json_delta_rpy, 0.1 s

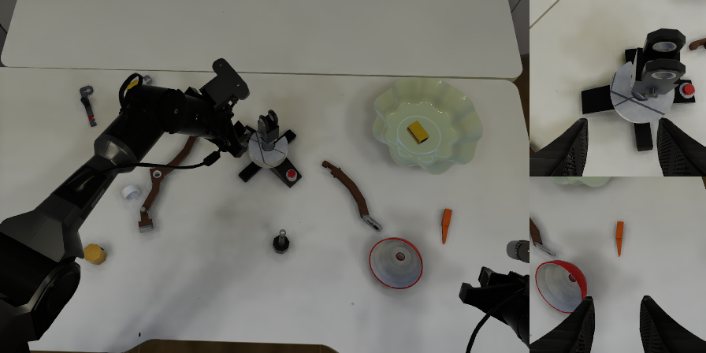R 241 -330 228, 57 -4 -82, -11 -99 -2, 27. L 485 68 156, 37 -39 -84, -73 -68 0, 43. Camera 106 -16 863, 38 3 -93, 9 -100 0

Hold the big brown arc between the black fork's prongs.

{"right": {"grip": 0.28}, "left": {"position": {"x": -0.7, "y": 9.1, "z": -5.1}, "rotation": {"roll": 1.6, "pitch": 1.2, "yaw": 1.2}, "grip": 0.40}}
